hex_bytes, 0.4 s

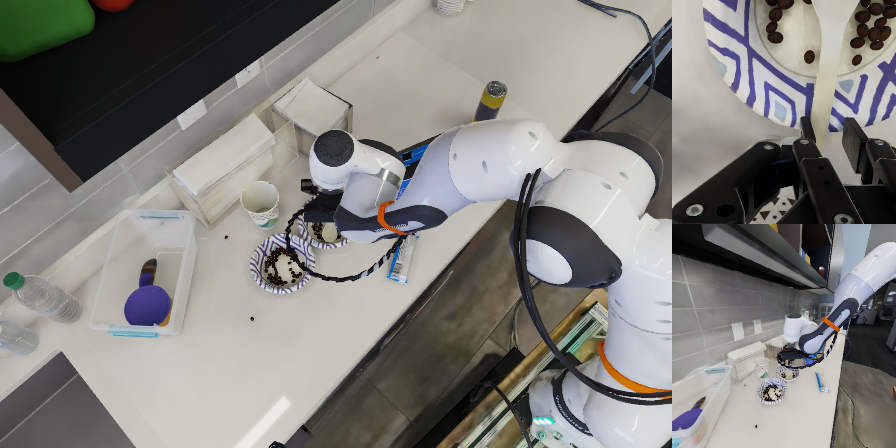R -24 991 586, -5 95 30, -100 -4 -2, 26. Camera 1043, -1 89 45, 100 1 0

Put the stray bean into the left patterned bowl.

7FE7FD804800800800B30
